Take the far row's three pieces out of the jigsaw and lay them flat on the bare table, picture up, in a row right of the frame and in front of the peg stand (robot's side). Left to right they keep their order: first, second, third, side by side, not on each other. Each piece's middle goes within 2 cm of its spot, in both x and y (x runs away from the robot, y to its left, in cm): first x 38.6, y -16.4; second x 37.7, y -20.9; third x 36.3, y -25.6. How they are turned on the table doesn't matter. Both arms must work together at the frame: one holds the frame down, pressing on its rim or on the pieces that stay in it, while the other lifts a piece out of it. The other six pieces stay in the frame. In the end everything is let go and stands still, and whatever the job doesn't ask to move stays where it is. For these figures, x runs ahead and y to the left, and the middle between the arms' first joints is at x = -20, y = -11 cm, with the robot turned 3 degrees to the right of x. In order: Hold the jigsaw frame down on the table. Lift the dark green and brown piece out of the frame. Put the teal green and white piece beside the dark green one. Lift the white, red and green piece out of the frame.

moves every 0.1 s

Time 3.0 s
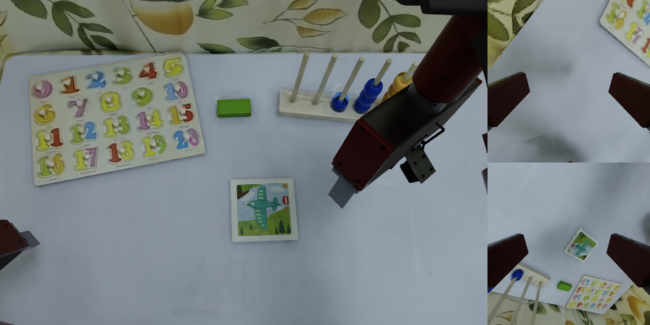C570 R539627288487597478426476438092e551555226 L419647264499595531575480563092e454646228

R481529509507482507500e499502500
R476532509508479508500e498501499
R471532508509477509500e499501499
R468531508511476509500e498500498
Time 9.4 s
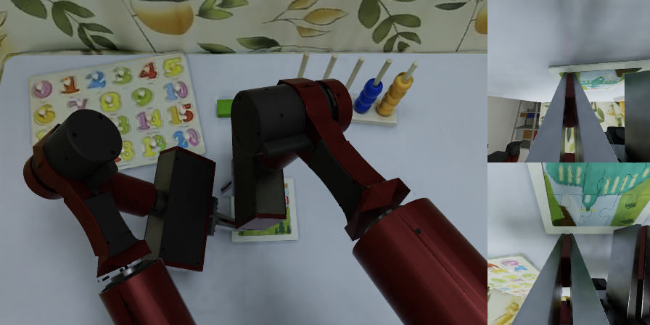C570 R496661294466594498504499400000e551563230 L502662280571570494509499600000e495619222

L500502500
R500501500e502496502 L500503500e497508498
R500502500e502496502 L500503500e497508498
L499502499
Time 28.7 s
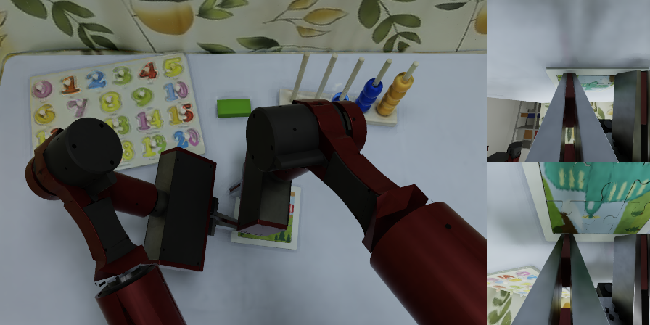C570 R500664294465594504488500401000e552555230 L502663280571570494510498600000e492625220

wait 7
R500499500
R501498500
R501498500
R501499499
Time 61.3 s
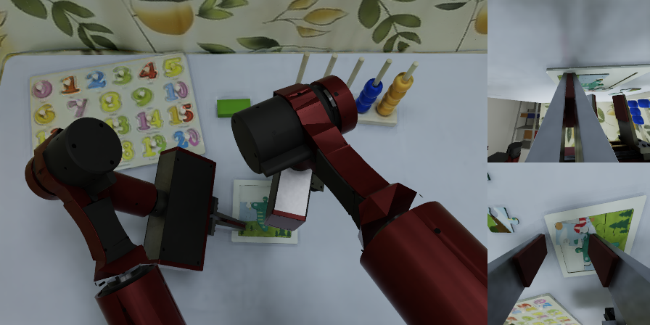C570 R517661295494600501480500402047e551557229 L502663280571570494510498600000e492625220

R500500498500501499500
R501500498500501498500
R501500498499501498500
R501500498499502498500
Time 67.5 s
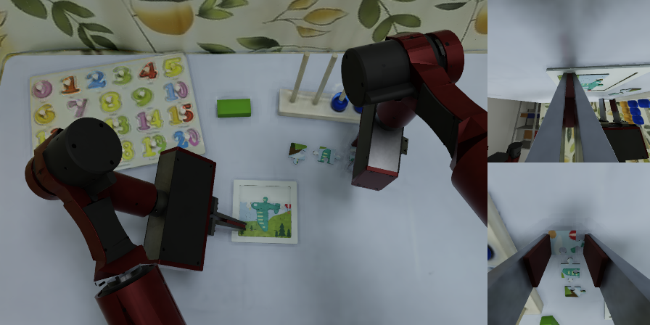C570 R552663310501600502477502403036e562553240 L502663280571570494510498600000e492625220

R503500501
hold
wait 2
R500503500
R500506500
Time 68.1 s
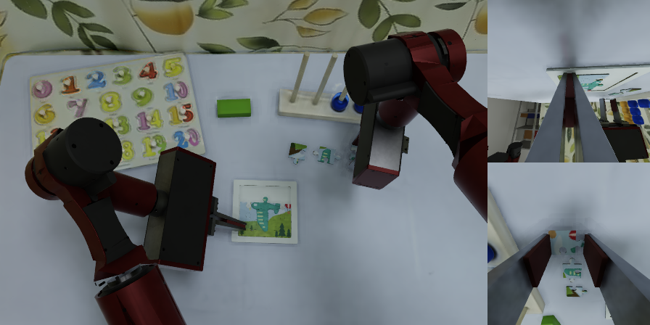C570 R552663311501600503477503403036e563553241 L502663280571570494510498600000e492625220

R500505500
R500504500
R500504500
R500502500
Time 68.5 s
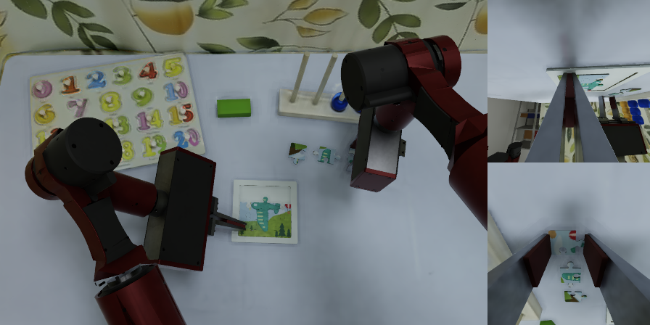C570 R551665310500600502477502403036e563555241 L502663280571570494510498600000e492625220

R500501500500499500514 L501498500
R500500500500499500511 L501496500e496506499
R500497500 L500494499e496507499
R500495500 L500493499
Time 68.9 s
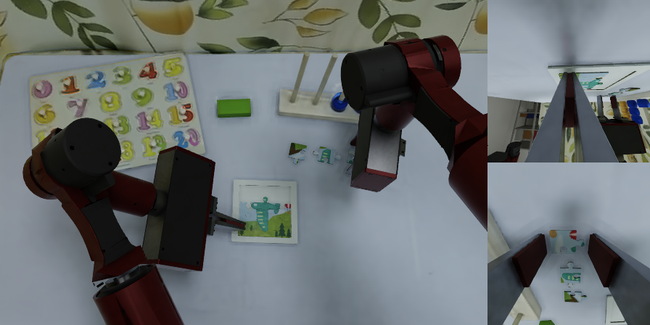C570 R551665311500600503478503402048e563554241 L501662280571570494509499600000e491626221

R500494500 L499492500500500500540
R500492500 L498491500500500500540
R500490500500500500540 L497491500500500500540
R500489500500500500540 L496490501500500500540
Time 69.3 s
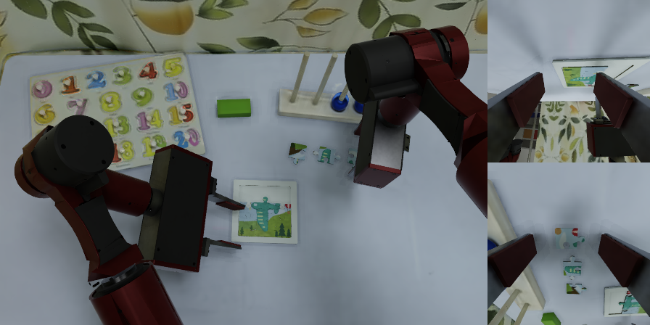C570 R552661311501600503478503402080e563552240 L500659279571570494509500600066e491625221

R500487500500500500520 L495490501500500500535
R500486500 L495489500500500500516e494503504
R500492500 L497493500e494505502
R500492500 L498495500
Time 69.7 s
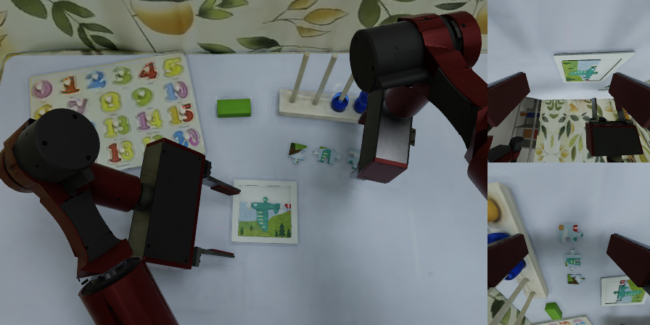C570 R552656311501600503478503402091e563549239 L498655280571571494509500600091e489625223

R500488500 L497492500
R500490500 L498492500
R500496500 L500496500
hold
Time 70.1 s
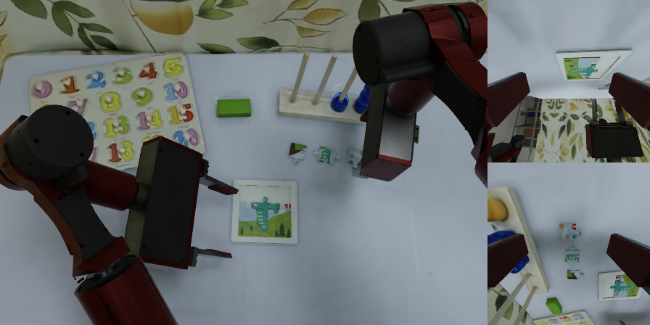C570 R552654311501600503478503402091e563548239 L497653279571571494509500600091e489625224

hold
hold
hold
hold
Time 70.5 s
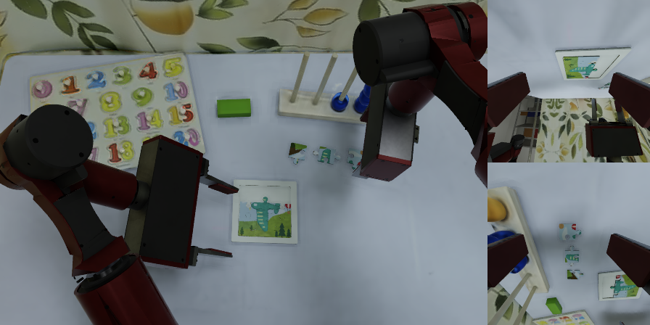C570 R552654311501600503478503402091e563548239 L497653280571570494509500600091e489625224

hold
hold
hold
hold
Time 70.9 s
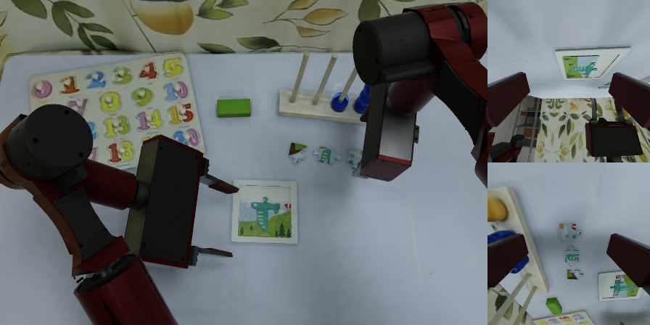C570 R552654311501600503478503402091e563548239 L497652280571570494509500600091e489625224

hold
hold
hold
hold
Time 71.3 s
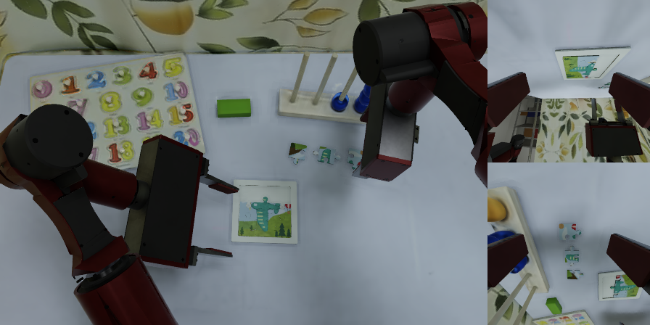C570 R552654311501600503478503402091e563548239 L497652280571570494509500600091e489625224

hold
hold
hold
hold
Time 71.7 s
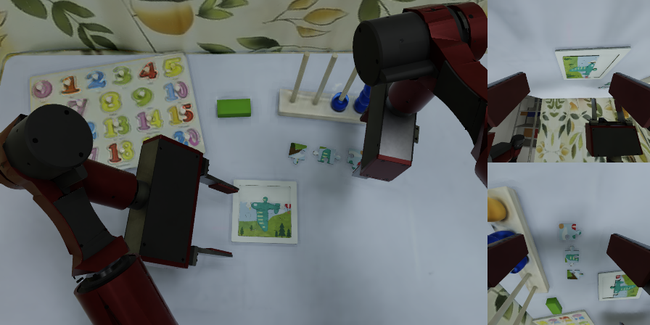C570 R552654311501600503478503402092e563548239 L497652280571570494509500600091e489625224

done
